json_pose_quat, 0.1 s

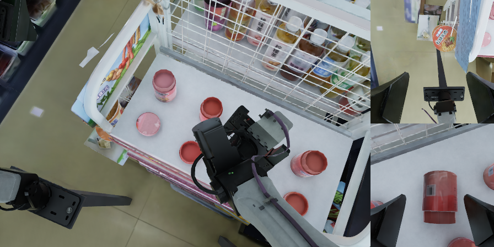R 325 -134 82, 80 -37 -47, -43 -90 -1, 87. L 274 349 342, 49 -2 -87, -1 -100 1, 87. Camera 114 -30 732, 26 10 -96, 36 -93 0
{"right": {"position": [0.325, -0.134, 0.082], "rotation": [0.107, 0.835, -0.190, 0.504], "gripper": 0.087}, "left": {"position": [0.274, 0.349, 0.342], "rotation": [0.007, 0.967, -0.003, 0.256], "gripper": 0.087}}

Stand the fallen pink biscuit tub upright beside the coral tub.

{"right": {"position": [0.324, -0.141, 0.083], "rotation": [0.125, 0.824, -0.193, 0.518]}}
